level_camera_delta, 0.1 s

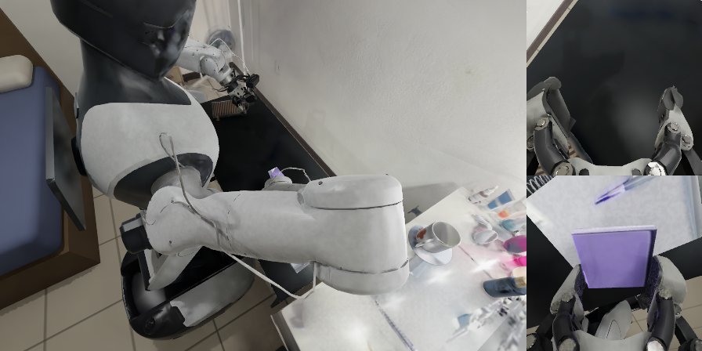R 101 723 262, 22 98 1, 10 -1 -99, 70. L -58 648 847, 60 76 -23, -36 1 -93, 95. Camera 787, 1 82 57, 100 -1 0

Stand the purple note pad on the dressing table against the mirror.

R536494440501521489494 L500500500500500500501
